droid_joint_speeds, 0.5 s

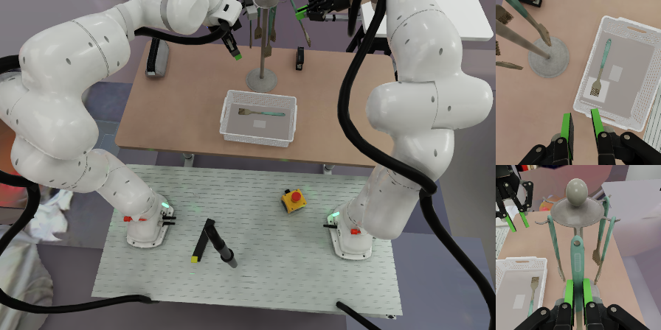R joints 71 10 -70 -101 71 100 -99, 597 -139 354, 7 86 -51, 100 -8 0, 13. L joints -35 -12 4 -117 -12 121 42, 464 75 298, 13 -32 -94, -92 -39 0, 27. Camera -258 -5 980, 40 2 -91, 6 -100 0

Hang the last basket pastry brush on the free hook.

[0.00, -0.01, 0.00, -0.01, -0.01, 0.00, 0.01, 1.00, -0.14, 0.40, -0.16, 0.00, 0.25, 0.03, 0.16, 0.69]
